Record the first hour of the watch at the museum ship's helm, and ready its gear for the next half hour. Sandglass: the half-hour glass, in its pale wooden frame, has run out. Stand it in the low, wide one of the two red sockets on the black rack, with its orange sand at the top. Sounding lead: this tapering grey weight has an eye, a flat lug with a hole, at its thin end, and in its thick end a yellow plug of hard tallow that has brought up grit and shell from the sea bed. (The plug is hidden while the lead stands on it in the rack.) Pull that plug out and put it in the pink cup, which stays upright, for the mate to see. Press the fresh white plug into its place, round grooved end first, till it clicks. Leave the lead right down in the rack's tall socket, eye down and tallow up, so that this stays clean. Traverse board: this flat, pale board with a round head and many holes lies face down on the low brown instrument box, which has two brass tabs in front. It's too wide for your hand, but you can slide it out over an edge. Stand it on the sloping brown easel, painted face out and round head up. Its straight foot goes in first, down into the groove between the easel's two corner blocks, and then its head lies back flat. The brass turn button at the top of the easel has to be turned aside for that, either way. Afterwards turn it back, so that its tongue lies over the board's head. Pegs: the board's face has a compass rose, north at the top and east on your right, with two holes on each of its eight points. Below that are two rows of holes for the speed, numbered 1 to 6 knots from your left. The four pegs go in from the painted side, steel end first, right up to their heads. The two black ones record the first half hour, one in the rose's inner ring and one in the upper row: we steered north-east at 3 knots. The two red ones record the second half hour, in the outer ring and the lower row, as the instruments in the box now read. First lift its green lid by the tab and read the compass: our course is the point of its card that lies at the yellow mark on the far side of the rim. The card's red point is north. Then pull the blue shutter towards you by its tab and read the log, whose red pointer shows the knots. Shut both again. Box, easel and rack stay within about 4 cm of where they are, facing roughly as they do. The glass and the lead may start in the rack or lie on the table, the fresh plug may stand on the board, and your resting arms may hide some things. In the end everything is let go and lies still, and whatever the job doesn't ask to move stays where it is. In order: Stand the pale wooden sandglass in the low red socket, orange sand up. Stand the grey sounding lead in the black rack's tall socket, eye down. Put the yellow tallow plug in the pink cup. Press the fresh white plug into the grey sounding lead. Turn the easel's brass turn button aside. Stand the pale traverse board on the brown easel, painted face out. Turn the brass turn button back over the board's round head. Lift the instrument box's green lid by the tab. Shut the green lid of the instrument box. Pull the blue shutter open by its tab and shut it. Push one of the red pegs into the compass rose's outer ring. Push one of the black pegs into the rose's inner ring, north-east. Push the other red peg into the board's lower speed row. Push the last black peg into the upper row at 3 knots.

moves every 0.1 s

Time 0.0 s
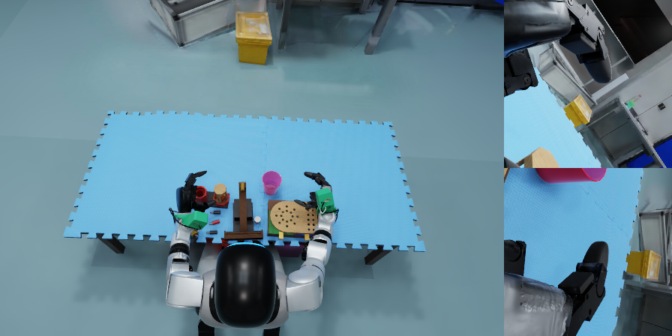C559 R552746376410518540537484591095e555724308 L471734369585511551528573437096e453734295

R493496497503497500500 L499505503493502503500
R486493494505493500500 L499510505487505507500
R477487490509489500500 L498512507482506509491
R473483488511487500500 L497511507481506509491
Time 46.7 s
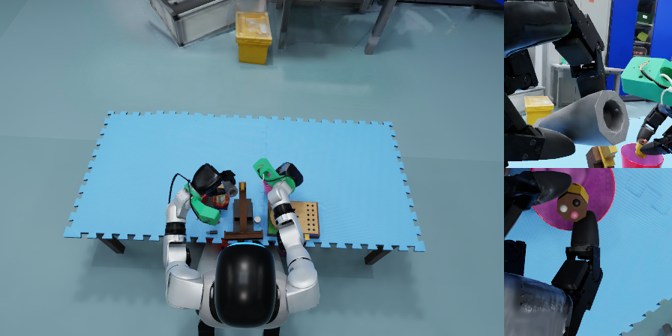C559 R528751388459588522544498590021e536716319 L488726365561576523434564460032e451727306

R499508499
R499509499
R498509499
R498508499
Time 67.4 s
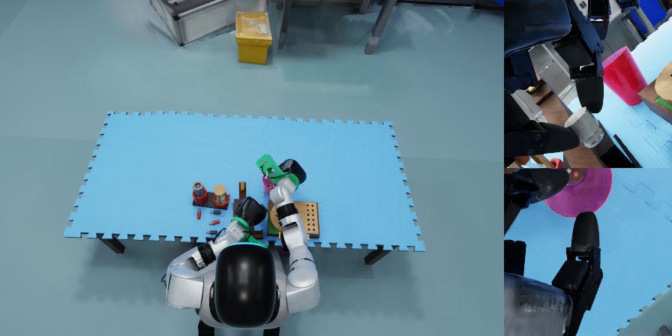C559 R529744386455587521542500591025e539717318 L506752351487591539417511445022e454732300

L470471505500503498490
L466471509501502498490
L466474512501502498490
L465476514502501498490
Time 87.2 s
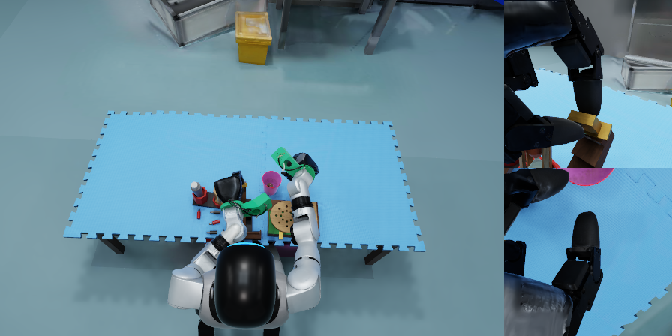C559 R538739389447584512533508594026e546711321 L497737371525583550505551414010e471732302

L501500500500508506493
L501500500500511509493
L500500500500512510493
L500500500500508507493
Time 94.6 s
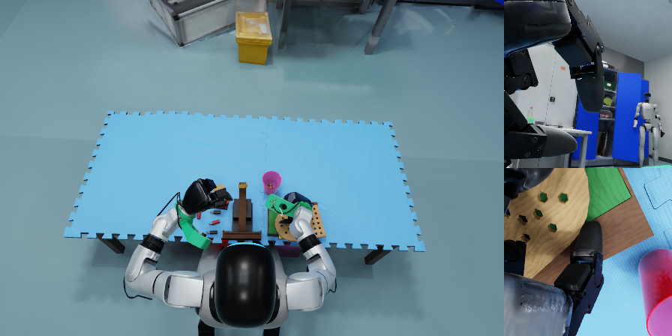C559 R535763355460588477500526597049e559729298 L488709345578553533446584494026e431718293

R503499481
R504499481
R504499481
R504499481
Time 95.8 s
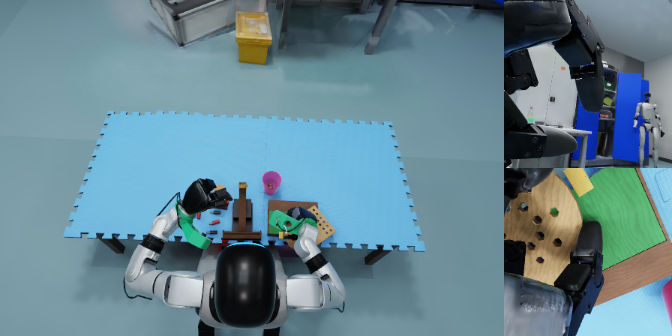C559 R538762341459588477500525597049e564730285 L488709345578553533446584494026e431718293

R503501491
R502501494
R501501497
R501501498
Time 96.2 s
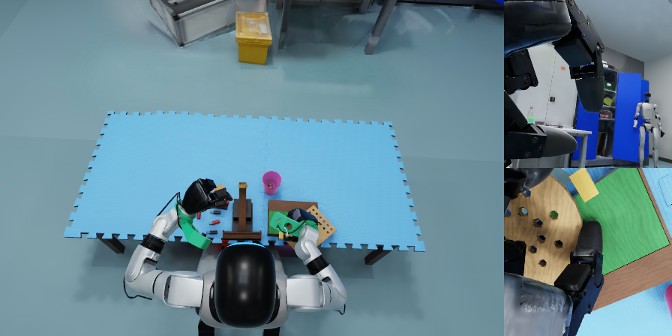C559 R538762339459588477500525597049e565730284 L488709345578553533446584494026e431718293

R501501498
R501501498
R501501498
R501501498
hold
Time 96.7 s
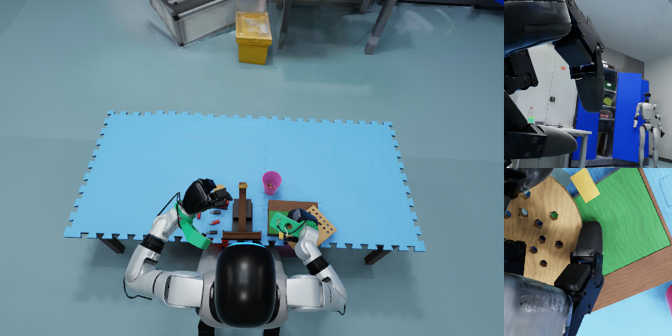C559 R538762339459588477500525597049e565730284 L488709345578553533446584494026e431718293

hold
hold
R500491502 L504501498499508500500
R500482504 L507501497497516500500
R507476501496504504500 L510503495495521500500
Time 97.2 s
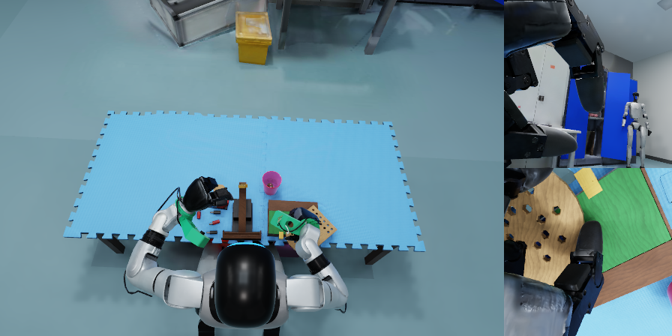C559 R539760339459588476501526596049e565729285 L489708345580553527445584498026e431717296

R513476495493507509500 L510505493494522500500
R521480491490511513500 L510506492494523501500
R522484489489512516500 L510505492494523501500
R523489489488513516495 L507505494495515500500
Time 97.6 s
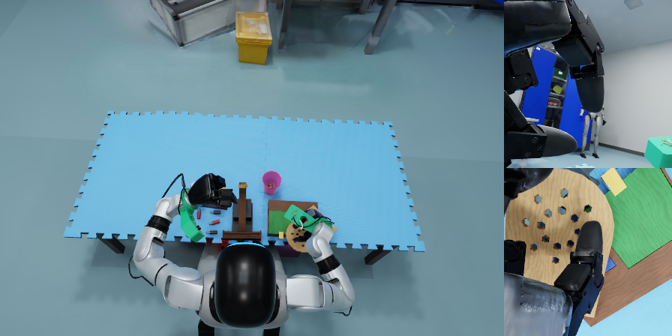C559 R546754335445578471508540591049e569726282 L492709343584554501446584508027e435714305

R524492489488514516495 L503504496496507500500
R526494489487514515494 L501502498
R526495489487514515495 L502500499
R525494489487514516493
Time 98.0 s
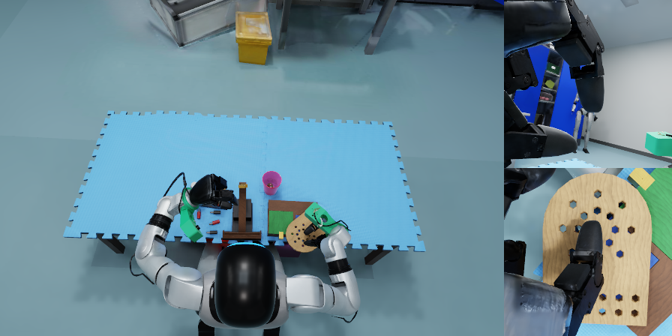C559 R555752330428563471515556582046e572724279 L493710342584554497446584508027e436714307

R524494488488514516494
R525493488488514516493
R525493489487514515494
R524496489487514515493
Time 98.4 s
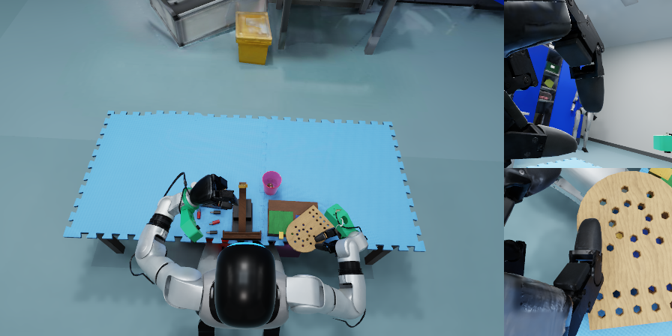C559 R564751325414545475517571569040e574722277 L493710342584554496446584508027e436714307

R522499489487514515494
R518504490486515514494
R516507492486515514495
R513510494486515514500
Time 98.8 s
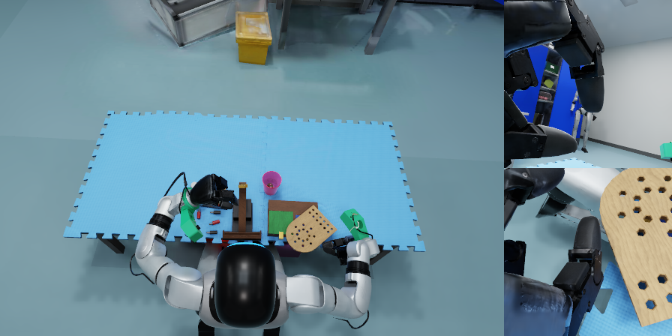C559 R570753322405527485515584553035e575720277 L493710342584554496446584508027e436714307

R511512494486515514500
R509513495485515513500
R507513495485516512500
R504514497485516511500
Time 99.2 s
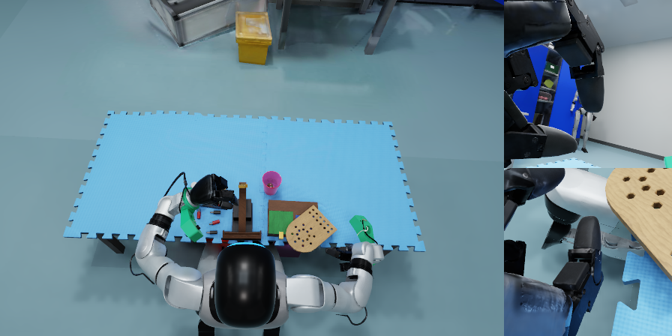C559 R573757320401512499511593535034e575720281 L493710342584554496446584508027e436714307

R501515498485517511500
R498516501485517511500
R497517502484518511500
R496517504484518509500
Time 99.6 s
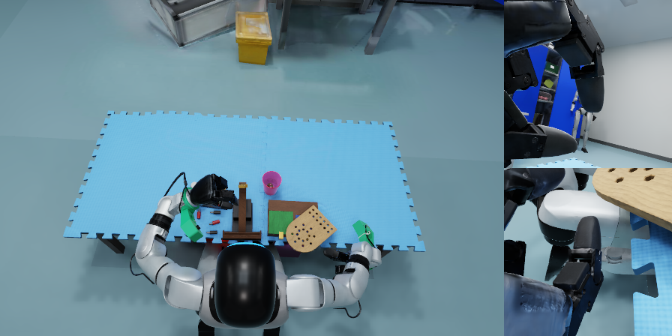C559 R572762321402501518504598518034e573721286 L493710342584554496446584508027e436714307

R496516504484516507500
R497512502488511504500
R496509501491507502500
R495506501494505501500
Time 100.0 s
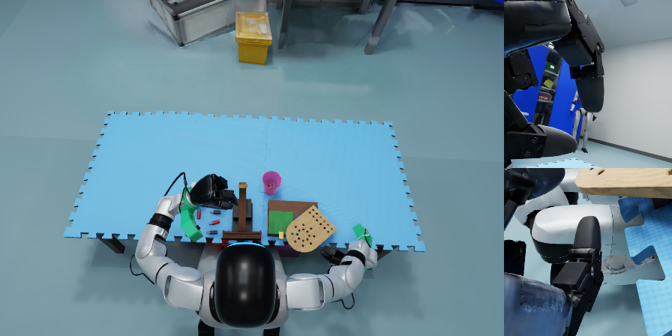C559 R571765323405498530500600507034e571721292 L493710342584554496446584508027e436714307

R493505503496504501500
R493504503496503501500
R492503505497503501500
R493503505497503501500
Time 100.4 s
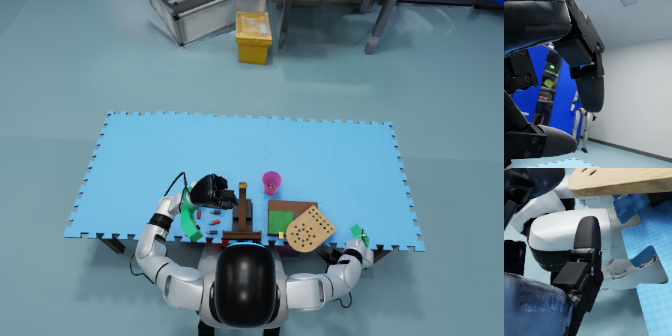C559 R568766324407498535499600502034e570722293 L493710342584554496446584508027e436714307

R495502504
R497501503
hold
hold
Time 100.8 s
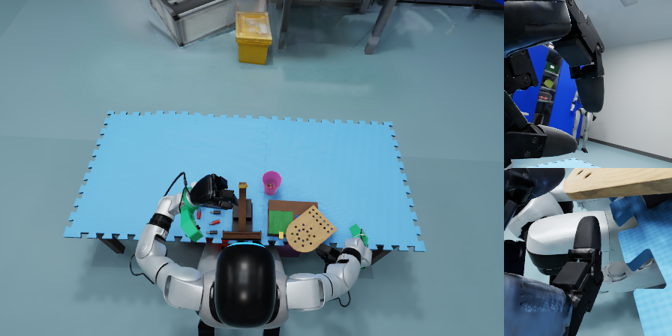C559 R568766325407498537498600501034e570723293 L493710342584554496446584508027e436714307

hold
hold
hold
hold
hold
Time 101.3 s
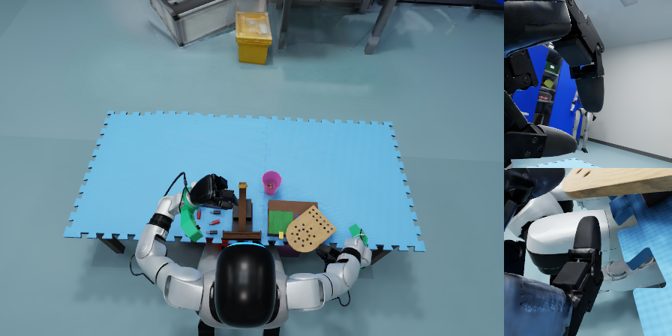C559 R568767325407499537499600500034e569723293 L493710342584554496446584508027e436714307

hold
hold
R495500502
R490500504
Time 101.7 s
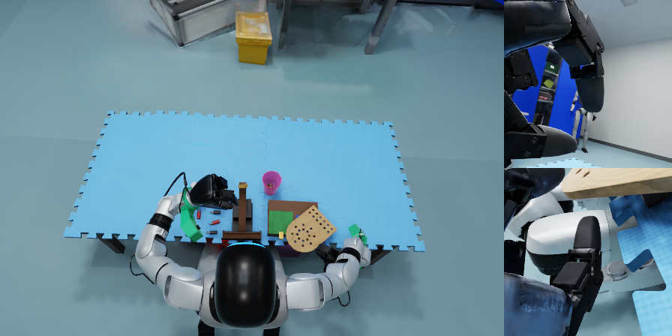C559 R567767325407499536498600500034e569723293 L493710342584554496446584508027e436714307

R491499504
R492499504
R494499503
R492500503
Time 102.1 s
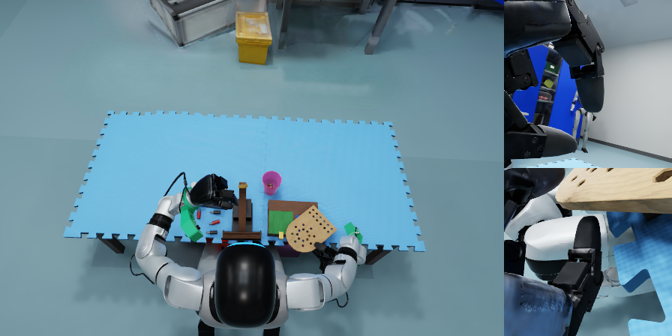C559 R563767327407499536498600500034e568724293 L493710342584554496446584508027e436714307

R494499503500500500500
R495499502
R496500502
R496500502
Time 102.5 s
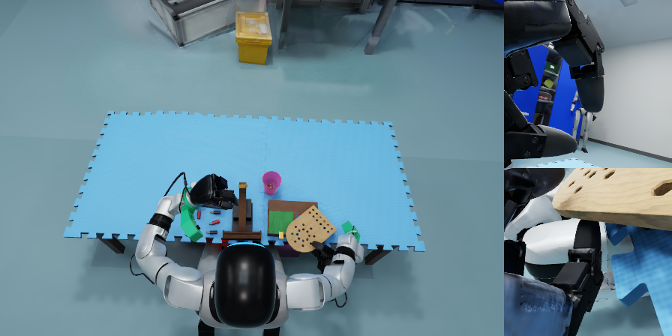C559 R562767327407498536498600500034e568725292 L493710342584554496446584508027e436714307

R496500502
R498499502501500500467
R499499501501500500467
R501499500500500500478
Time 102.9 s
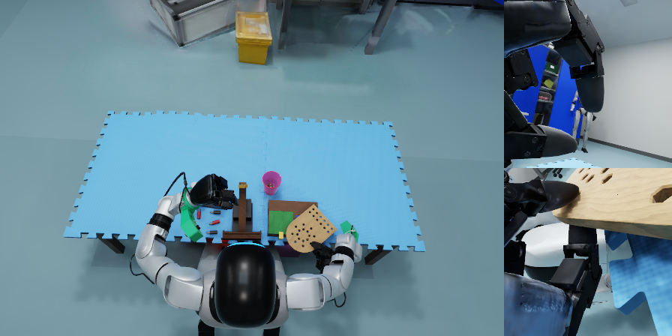C559 R561767328407498536498600500007e567725293 L493710342584554496446584508027e436714307

R501500500500500500494
hold
hold
hold
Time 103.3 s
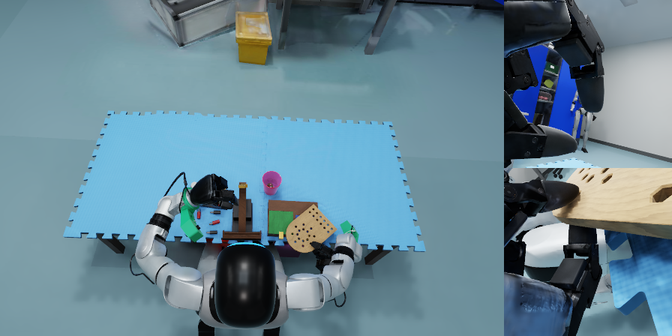C559 R561767328407498536497600500007e568725292 L493710342584554496446584508027e436714307

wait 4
R500490498503497501496 L504500497500503501506
R500480497505494502496 L508499495499505503506
R496469497510488505496 L512504494499506503506
R491465500513485509496 L513509494499505501505
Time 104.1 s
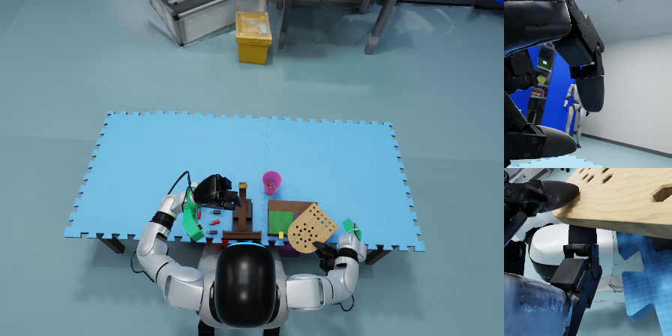C559 R562761326404495528496600506007e570723289 L496710340582556491445583511028e437713308

R487465501514483511496 L509508497500503501505
R485465502515482511496 L503506499500501501505
R483467503515482511496 L500503500500500501505
R481468504515482510496 L500502500500500500505
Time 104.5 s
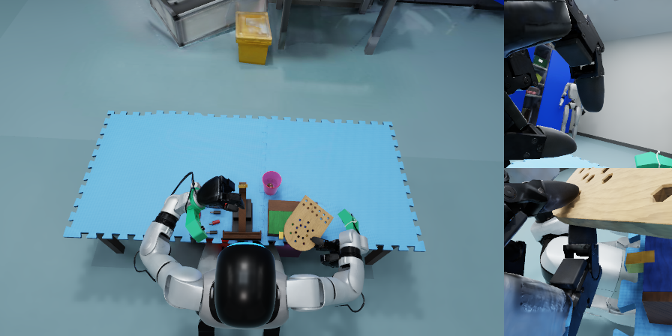C559 R557750327402482506483597520007e573720288 L498711340582556490445583512028e439714309

R476473506514482511496
R473476508514482512496e500494511
R469481508512483514496e497497514
R466483507511483516496
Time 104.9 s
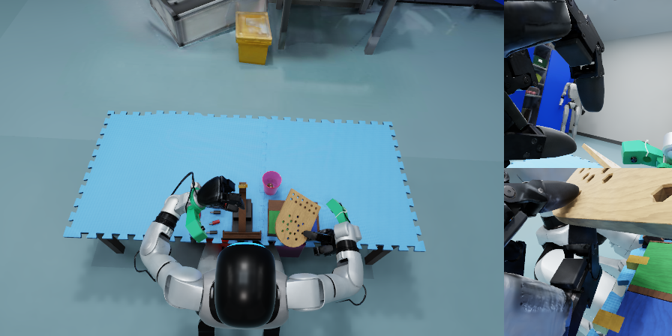C559 R549743330406471483467590528007e573719292 L498712340582556490445583512028e439714309

R463485505509483516496
R462484503508482516496
R460485499503485516496
R460486497500487515496
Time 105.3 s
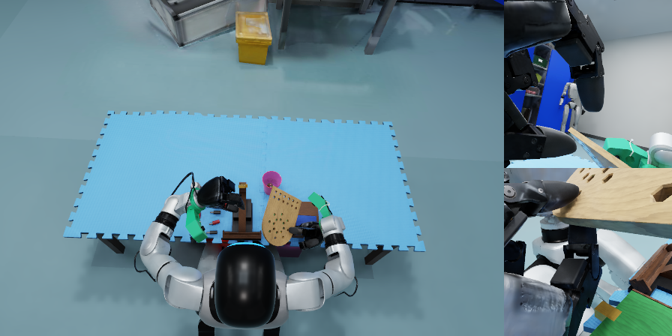C559 R536740331417458464448581526007e569721297 L498712340582556490445583512028e439714309

R464487497498490513496e490503511
R475489499498494510496e494499509
R479490499498495509496
R481490499498496508496
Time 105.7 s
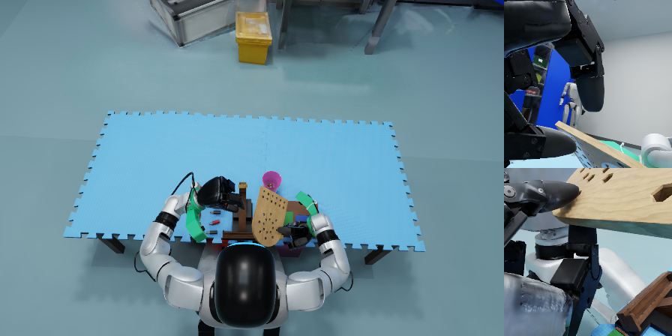C559 R527738330424450459439577519007e566722300 L498712340582556490445583512028e439714309

R482490499499496507496
R485490499499496506496
R487490500499497506496
R488491500500497506496
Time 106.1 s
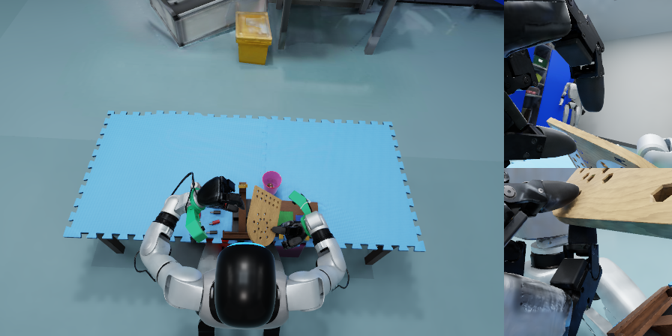C559 R523736330427446458435575516007e564723301 L498712340582556490445583512028e439714309

R488491500500497506496
R488491500500497505496
R489491500500497505496
R492492501500498504496
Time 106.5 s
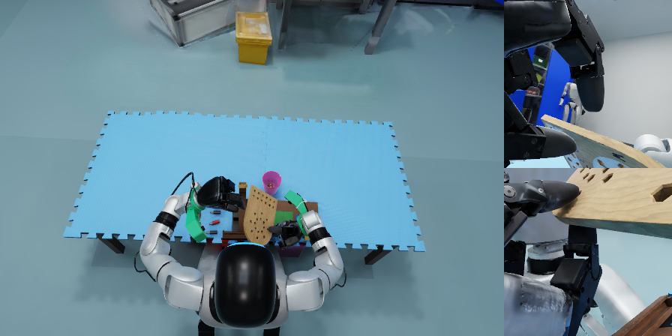C559 R521736329430444457433573513007e563723302 L498712340582556490445583512028e439714309

R494493501501498504496
R496493501501499504496
R497494501501499504496e501496503
R497493501501499504496e502496503
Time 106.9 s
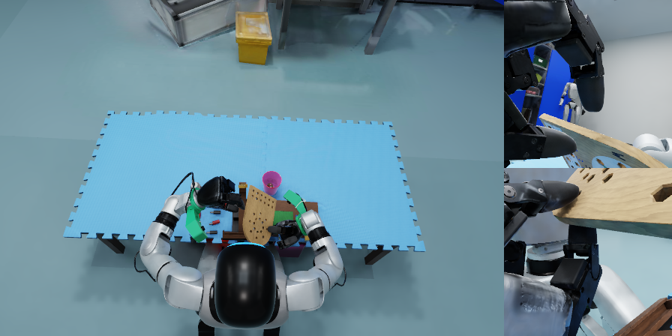C559 R520735330431443456432572513007e563723303 L498712340582556490445583512028e439714309

R497494501500499503496
R498496500
R499497501
R500498501
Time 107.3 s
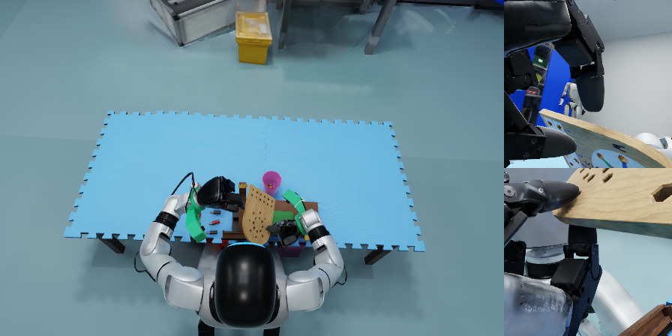C559 R519734330432441456431571512007e563722303 L498712340582556490445583512028e439714309

hold
hold
hold
hold
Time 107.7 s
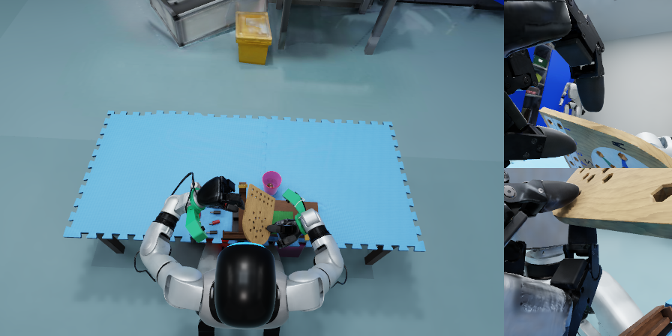C559 R519734330432441456431571512007e563722303 L498712340582556490445583512028e439715309

L505503499501501502500
L510506498502501503500
L511506498502501503500
L510505499502500503500
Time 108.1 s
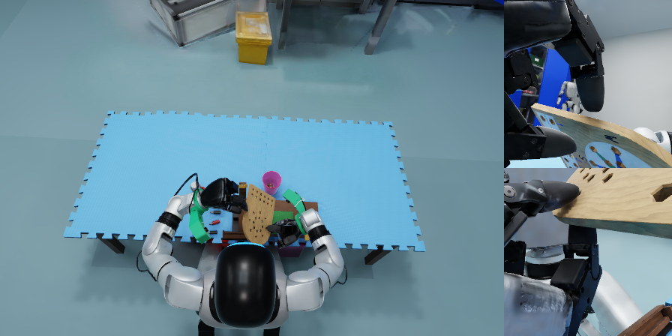C559 R519734330432441456431571512007e563722303 L500713339581558490443581514028e440715309

L508505499
L508506499501500503500
L508506499501501503500
L507505499
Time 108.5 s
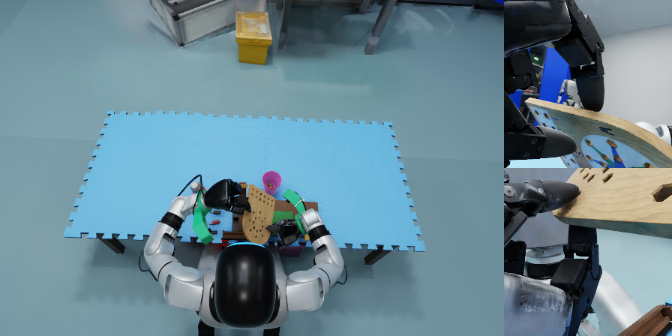C559 R519734330432441456431571512007e563722303 L502715339580559491442580514028e441716309

L507504499
L506503499501500502500
L504502499
L502501499
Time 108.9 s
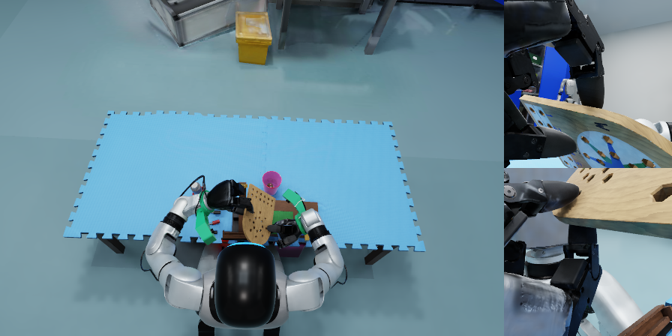C559 R519734330432441456431571512007e563722303 L504715339579560491441579515028e442717310

L501501499501501501470
L501501499501501501470
L501501499500501501479
L501500500500500500495
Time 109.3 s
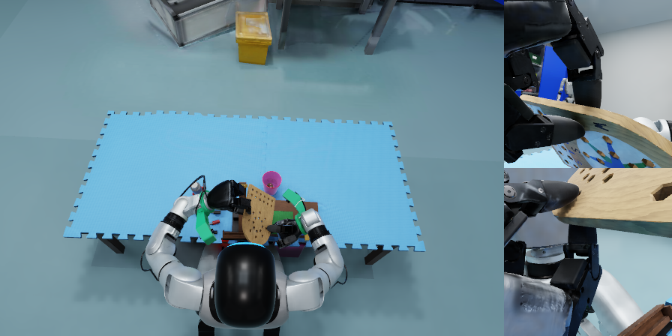C559 R519734330432442456431571512007e563722303 L504716339579561491440579515008e442717310

L501500500500500500495
L501500500500500500495
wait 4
R499499500500500501531
R499499499500500501531
R499499500501500501525
R500500500501500500517 L499498500
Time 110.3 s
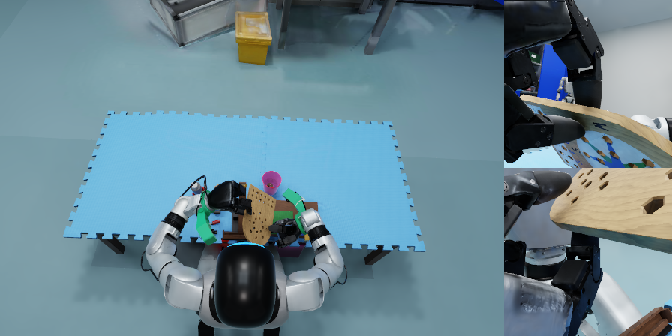C559 R519733330433441455430570513022e563722303 L505716339578562491440579516008e442717310

R500501500500500499512 L499498500
R500502499500500499509 L499498501
R500502499500501499507 L498499501
R500501500500500500506 L498499501
